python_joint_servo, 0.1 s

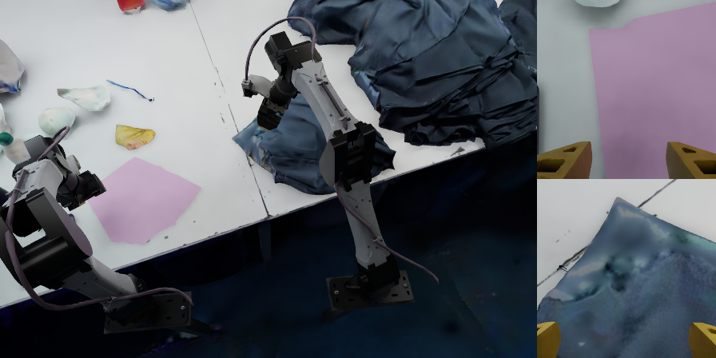R joints 19 142 148 -82 -15 -46, 479 -66 160, 14 34 -93, 92 -39 0, 70. L joints 28 97 64 -43 1 -1, 308 445 80, 22 11 -97, 49 -87 1, 40. Camera -117 -21 890, 47 -3 -88, -9 -100 -1
right.servo_j([0.333, 2.471, 2.590, -1.435, -0.269, -0.797])
right.gripper.move(0.070)
left.servo_j([0.496, 1.691, 1.123, -0.758, 0.015, -0.023])
left.gripper.move(0.040)

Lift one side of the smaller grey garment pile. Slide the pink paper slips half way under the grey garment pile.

right.servo_j([0.338, 2.468, 2.575, -1.440, -0.275, -0.801])
left.servo_j([0.529, 1.636, 1.089, -0.772, 0.004, -0.030])
